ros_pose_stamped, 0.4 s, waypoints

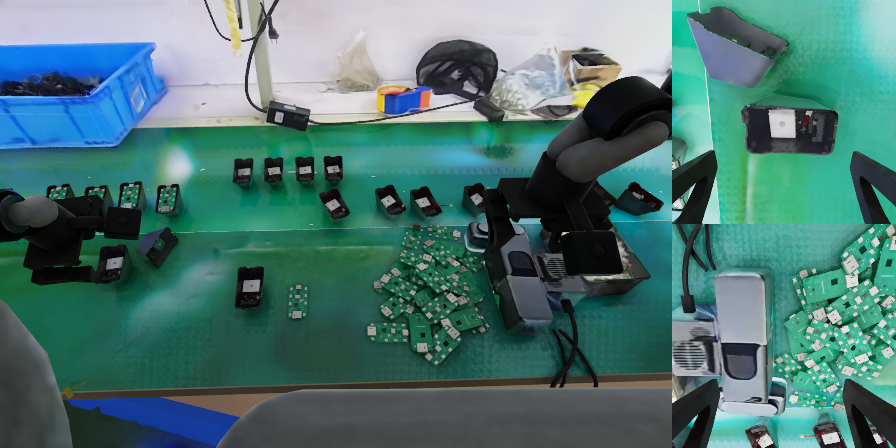R 356 -195 160, 0 -3 -100, 3 100 -3, 78. L 408 449 85, 31 5 -95, -94 -14 -32, 85. Base. Camera 65 58 505, 69 0 -72, 0 -100 -1
right_pose: {position: {x: 0.3558, y: -0.1954, z: 0.1604}, orientation: {x: 0.016, y: 1.000, z: -0.016, w: 0.002}}
right_gripper: {position: 0.0779}
left_pose: {position: {x: 0.4083, y: 0.4492, z: 0.0852}, orientation: {x: -0.746, y: 0.646, z: -0.104, w: 0.124}}
left_gripper: {position: 0.0845}
base: {forward: 0.0000, left: 0.0000, turn_left: 0.000}

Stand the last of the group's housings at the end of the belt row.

right_pose: {position: {x: 0.3559, y: -0.1955, z: 0.1602}, orientation: {x: 0.016, y: 1.000, z: -0.017, w: 0.002}}
right_gripper: {position: 0.0776}
left_pose: {position: {x: 0.4121, y: 0.4533, z: 0.0608}, orientation: {x: -0.746, y: 0.647, z: -0.098, w: 0.119}}
left_gripper: {position: 0.0862}
